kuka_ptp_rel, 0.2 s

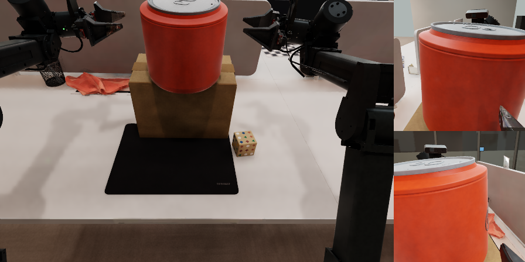R joints -5 125 110 53 -84 38, 513 -175 359, 17 98 6, 99 -17 -3, 87. L joints 4 126 113 39 84 -26, 520 148 360, 13 -99 6, -99 -12 2, 87. Camera -93 -33 547, 74 -3 -67, -1 -100 3

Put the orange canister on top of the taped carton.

END
